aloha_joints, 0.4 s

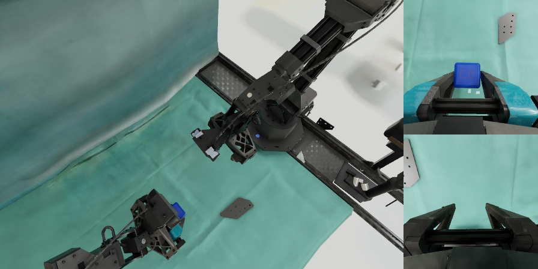R joints -8 -24 56 0 49 -1, 28 -249 80, 2 16 -99, 99 -11 0, 56. L joints -3 14 29 29 4 -30, -7 -25 63, 2 -69 -72, -100 -1 -2, 41. Camera -119 -17 689, 34 -31 -89, -68 -74 0
[-0.048, 0.243, 0.503, 0.510, 0.071, -0.523, 0.72, -0.139, -0.418, 0.969, 0.002, 0.860, -0.022, 0.99]

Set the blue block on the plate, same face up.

[-0.125, 0.369, 0.272, 0.343, 0.158, -0.369, 0.51, -0.139, -0.418, 0.969, 0.002, 0.860, -0.022, 1.00]
